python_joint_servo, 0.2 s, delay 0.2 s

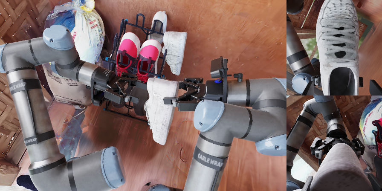R joints -84 -74 -71 -127 155 -62, 287 -68 688, -11 90 -42, 88 -11 -46, 84. L joints -54 -80 -81 -208 42 -24, 278 2 648, -9 -99 9, 87 -12 -48, 87. Camera 3 -14 1227, 42 2 -91, 28 -95 11
right.servo_j([-1.466, -1.294, -1.243, -2.216, 2.704, -1.082])
right.gripper.move(0.084)
left.servo_j([-0.936, -1.388, -1.410, -3.623, 0.729, -0.412])
left.gripper.move(0.087)

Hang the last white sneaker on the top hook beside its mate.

right.servo_j([-1.491, -1.316, -1.201, -2.286, 2.702, -1.137])
right.gripper.move(0.043)
left.servo_j([-0.930, -1.389, -1.410, -3.619, 0.735, -0.413])
left.gripper.move(0.088)
